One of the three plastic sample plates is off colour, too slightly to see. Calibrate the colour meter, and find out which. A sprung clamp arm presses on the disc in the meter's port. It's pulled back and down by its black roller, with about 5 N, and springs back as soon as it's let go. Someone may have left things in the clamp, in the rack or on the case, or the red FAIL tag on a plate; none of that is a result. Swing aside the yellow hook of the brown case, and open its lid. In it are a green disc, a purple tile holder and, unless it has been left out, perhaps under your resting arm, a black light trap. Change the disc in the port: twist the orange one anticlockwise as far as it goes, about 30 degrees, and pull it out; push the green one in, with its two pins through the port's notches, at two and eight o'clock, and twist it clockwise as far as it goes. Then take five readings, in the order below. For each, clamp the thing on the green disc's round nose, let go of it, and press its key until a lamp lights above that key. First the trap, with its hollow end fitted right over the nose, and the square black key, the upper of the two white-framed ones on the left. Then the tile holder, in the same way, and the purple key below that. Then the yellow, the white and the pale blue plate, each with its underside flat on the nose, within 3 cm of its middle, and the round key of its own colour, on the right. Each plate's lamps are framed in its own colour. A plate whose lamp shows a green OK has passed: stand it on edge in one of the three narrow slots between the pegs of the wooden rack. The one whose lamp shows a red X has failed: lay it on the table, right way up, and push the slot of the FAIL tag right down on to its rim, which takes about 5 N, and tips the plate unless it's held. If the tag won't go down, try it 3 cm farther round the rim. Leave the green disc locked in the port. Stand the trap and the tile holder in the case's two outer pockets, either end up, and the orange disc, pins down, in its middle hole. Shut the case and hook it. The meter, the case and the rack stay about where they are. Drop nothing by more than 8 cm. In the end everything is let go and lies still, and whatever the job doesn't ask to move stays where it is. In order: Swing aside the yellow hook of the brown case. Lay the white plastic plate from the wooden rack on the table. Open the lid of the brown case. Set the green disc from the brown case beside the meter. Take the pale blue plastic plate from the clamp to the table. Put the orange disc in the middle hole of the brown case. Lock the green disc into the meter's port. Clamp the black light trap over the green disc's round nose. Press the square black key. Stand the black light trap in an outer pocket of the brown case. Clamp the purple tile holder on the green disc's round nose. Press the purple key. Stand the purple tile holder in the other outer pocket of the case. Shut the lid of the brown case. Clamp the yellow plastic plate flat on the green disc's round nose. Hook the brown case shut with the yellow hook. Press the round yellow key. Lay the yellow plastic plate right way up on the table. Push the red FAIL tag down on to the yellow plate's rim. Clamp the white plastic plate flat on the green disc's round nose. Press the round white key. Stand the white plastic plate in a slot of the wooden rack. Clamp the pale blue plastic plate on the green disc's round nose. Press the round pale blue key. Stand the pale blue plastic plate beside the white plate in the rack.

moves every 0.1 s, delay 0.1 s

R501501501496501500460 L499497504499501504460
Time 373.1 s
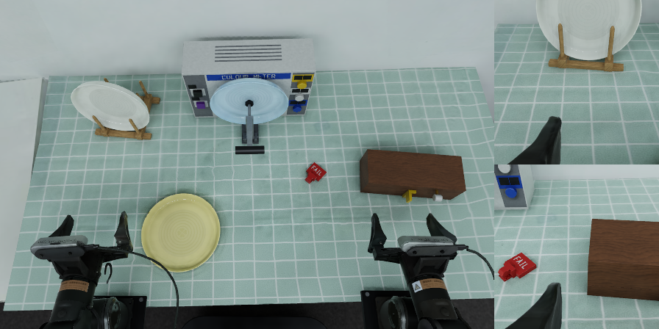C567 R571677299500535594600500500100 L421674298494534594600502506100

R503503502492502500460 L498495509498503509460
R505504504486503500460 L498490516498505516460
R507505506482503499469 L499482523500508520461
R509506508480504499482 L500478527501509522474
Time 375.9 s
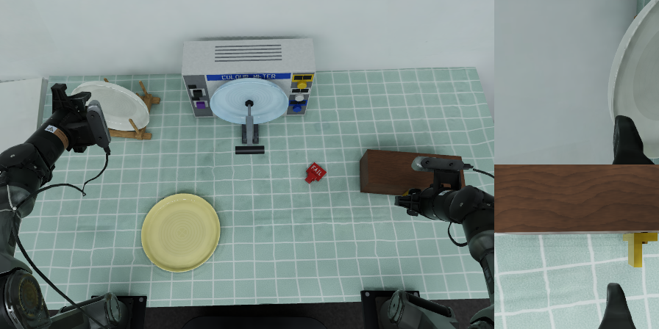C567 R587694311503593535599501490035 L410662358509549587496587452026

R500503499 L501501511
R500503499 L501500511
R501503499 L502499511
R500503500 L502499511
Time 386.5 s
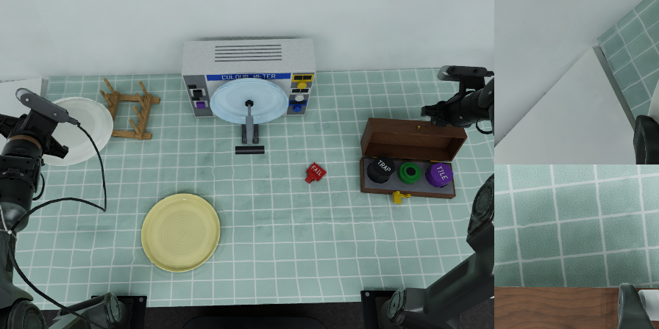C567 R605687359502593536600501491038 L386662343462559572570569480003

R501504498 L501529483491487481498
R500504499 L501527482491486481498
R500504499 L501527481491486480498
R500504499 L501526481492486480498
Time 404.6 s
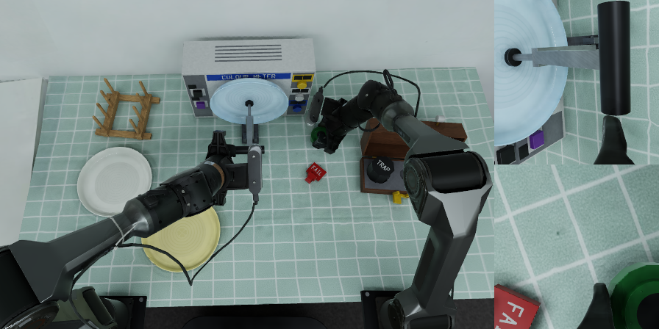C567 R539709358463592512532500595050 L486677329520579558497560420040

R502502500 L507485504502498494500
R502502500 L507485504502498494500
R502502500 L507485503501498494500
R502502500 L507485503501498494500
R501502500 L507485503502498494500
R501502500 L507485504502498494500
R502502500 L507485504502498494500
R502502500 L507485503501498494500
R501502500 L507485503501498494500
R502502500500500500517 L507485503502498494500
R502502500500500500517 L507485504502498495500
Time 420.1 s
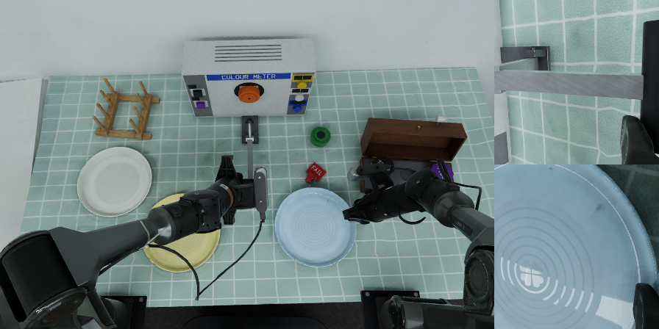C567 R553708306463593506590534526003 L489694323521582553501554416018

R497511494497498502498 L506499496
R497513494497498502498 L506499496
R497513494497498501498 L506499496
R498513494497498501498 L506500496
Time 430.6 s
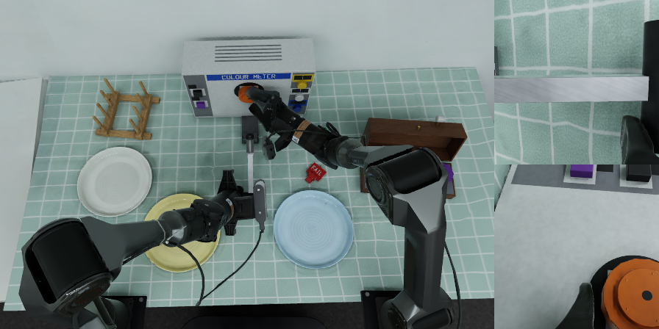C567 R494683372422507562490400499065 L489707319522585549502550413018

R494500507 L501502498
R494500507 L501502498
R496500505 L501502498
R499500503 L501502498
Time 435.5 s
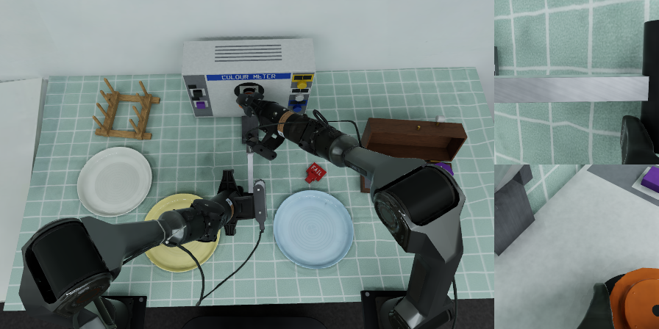C567 R493685369436545562441419499050 L489707319522585549502550413018

L501502498
R513500493500501500490 L501502498
R526501488499502502490 L501502498
R535499486495506507490 L501502498
R540496489491510512490 L501502498
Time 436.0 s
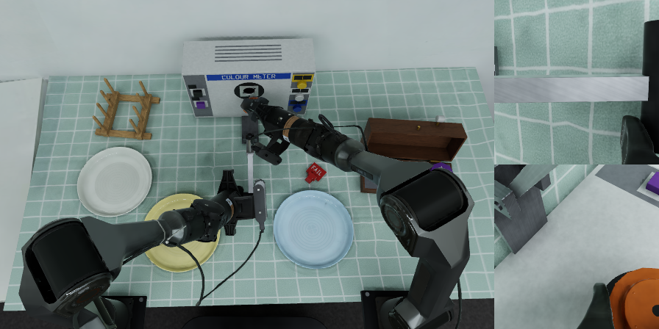C567 R499686365437546562442419501050 L489707319522585549502550413018

R539493490489513515490 L501502498
R537492491488515517490 L501502498
R535493491488515517490 L501502498
R535494492488515517490 L501502498
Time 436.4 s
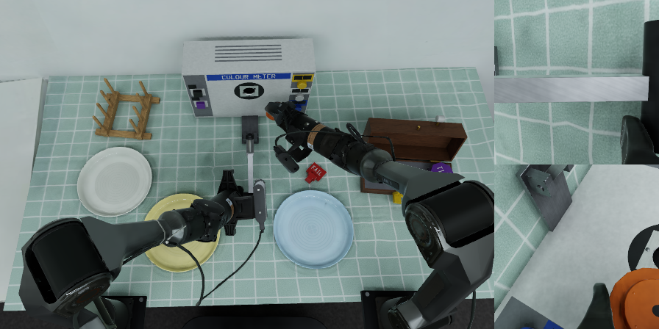C567 R512684361440545566456412520050 L489707319522585549502550413018

R535494492488516517490 L501502498
R535494492488516517490 L501502498
R535494492489516517490 L501502498
R535495492489516518490 L501502498
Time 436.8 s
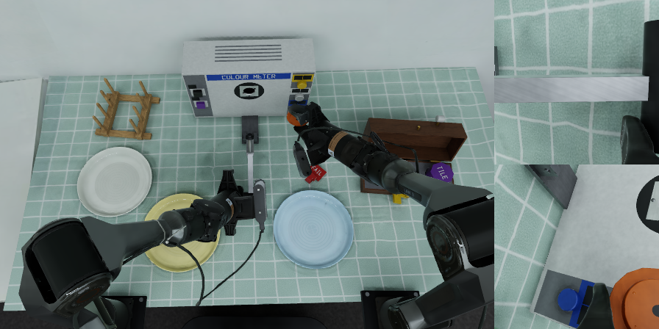C567 R524682358445545571477411538050 L489707319522585549502550413018

R534496490489516517490 L501502498
R534496489489516517490 L501502498
R533497487490516517490 L501502498
R533498486490516517490 L501502498
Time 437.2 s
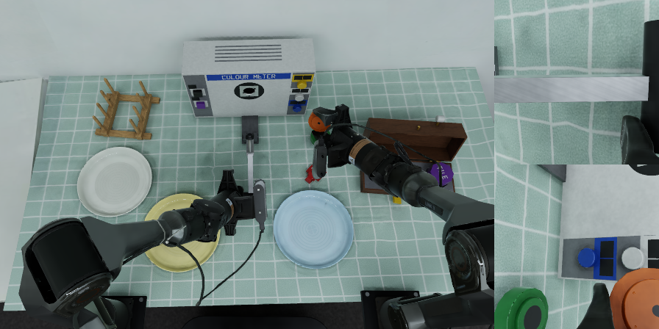C567 R535681354452544576501414551050 L489707319522585549502550413018

R532500485490516517490 L501502498
R531500485491516517490 L501502498
R530500485491516516490 L501502498
R530501485491516516490 L501502498
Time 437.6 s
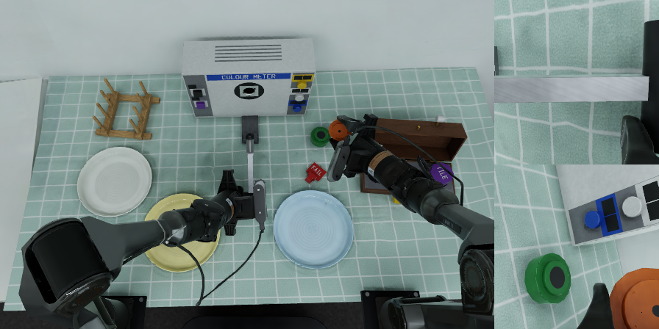C567 R546681349459545579526422557050 L489707319522585549502550413018

R530501486492516516490 L501502498
R530503486492516516490 L501502498
R530503488492517516490 L501502498
R530502490492517517490 L501502498
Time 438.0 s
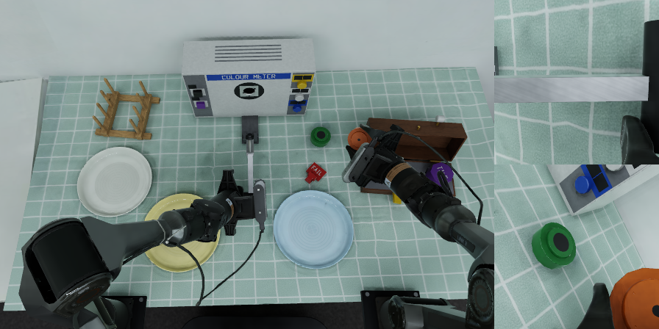C567 R557681344467546583549434556050 L489707319522585549502550413018

R530502492493517516490 L501502498
R531503493492518516490 L501502498
R531504495493518515490 L501502498
R532505496492519515490 L501502498
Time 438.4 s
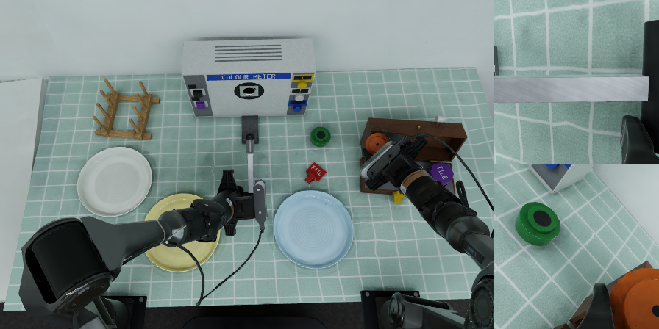C567 R566681342476547585570448549050 L489707319522585549502550413018

R533507496492519515490 L501502498
R533509496492519515490 L501502498
R532510496492518515490 L501502498
R531511496492518515490 L501502498
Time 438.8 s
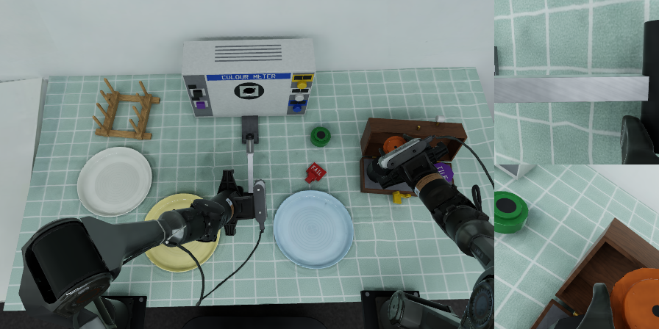C567 R577682341486551585586464535050 L489707319522585549502550413018

R528514495491518515490 L501502498
R527517494491518515490 L501502498
R525519493491518516490 L501502498
R523521491491517516490 L501502498
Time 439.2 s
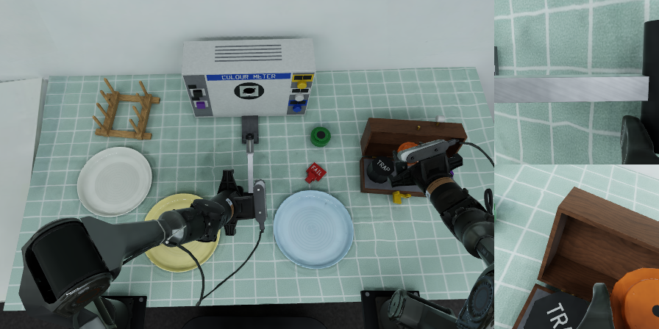C567 R585686338494556583596482519050 L489707319522585549502550413018

R518523490491516515490 L501502498
R514523490492513513490 L501502498
R510521491493510511490 L501502498
R507520494494507508490 L501502498
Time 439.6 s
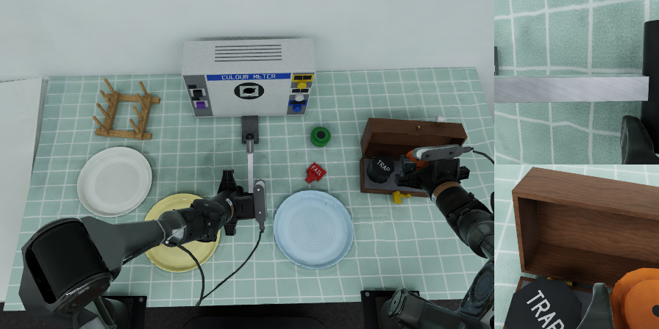C567 R590691336498561580600496505050 L489707319522585549502550413018

R504518497496505505490 L501502498
R503517498497503503490 L501502498
R502516499498502502490 L501502498
R501515500 L501502498
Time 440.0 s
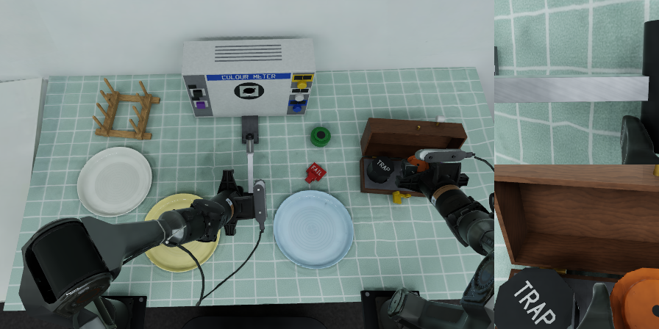C567 R591695335499563578600500501050 L489707319522585549502550413018

R500514501 L501502498
R500511501 L501502498
R500508500 L501502498
R499506500 L501502498
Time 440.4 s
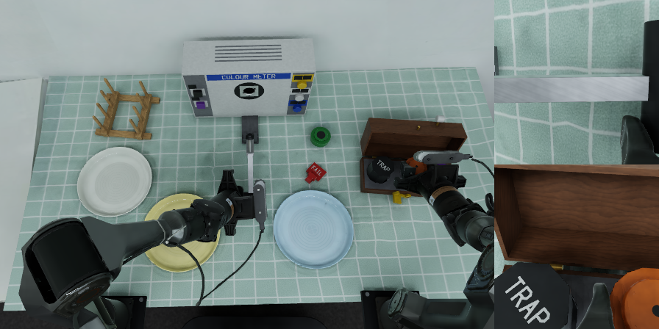C567 R591697335499563578600500501050 L489707319522585549502550413018

R499506499 L501502498
R499506499 L501502498
R499506499 L501502498
R499506500 L501502498
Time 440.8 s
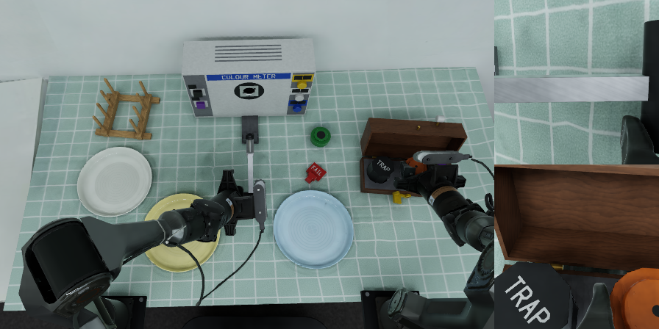C567 R591697335499563578600500501050 L489707319522585549502550413018

R499506500 L501502498
R499505500 L501502498
R499505500 L501502498
R499505499 L501502498
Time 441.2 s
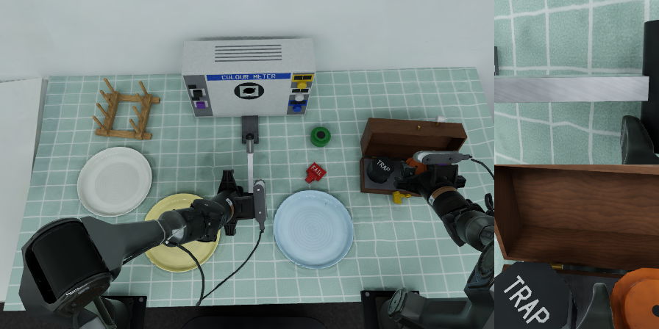C567 R591697335499563578600500501050 L489707319522585549502550413018

R499505499 L501502498
R499505500 L501502498
R499505500 L501502498
R499505499 L501502498
R499505500 L501502498
R499505500 L501502498
R499505499 L501502498
R499505500 L501502498
R499505500 L501502498
R499505500 L501502498
R499505499 L501502498
R499505499 L501502498
R499504500 L501502498
R499504500 L501502498
R499503499 L501502498
R500503499 L501502498
R500503500 L501502498
R499507500 L501502498
R499510499 L501502498
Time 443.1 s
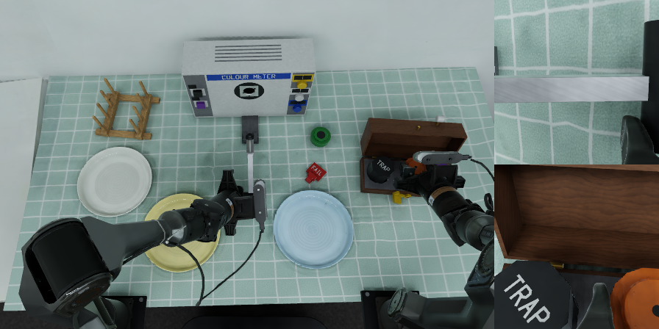C567 R591698335499563577600500501050 L489707319522585549502550413018

R500513499499501501490 L501502498
R500513499 L501502498
R500510500 L501502498
R499509500 L501502498
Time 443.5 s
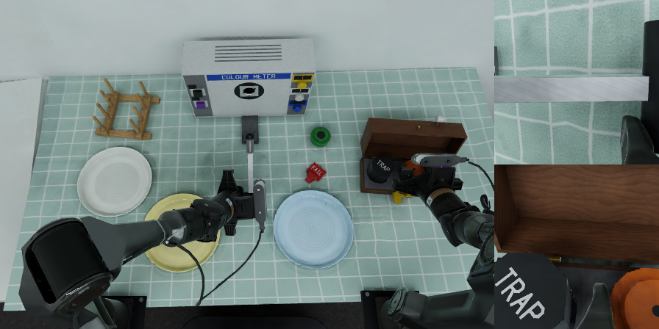C567 R591701335500564577600501500050 L489707319522585549502550413018

R499510500 L501502498
R499509499 L501502498
R499509499 L501502498
R499510500 L501502498
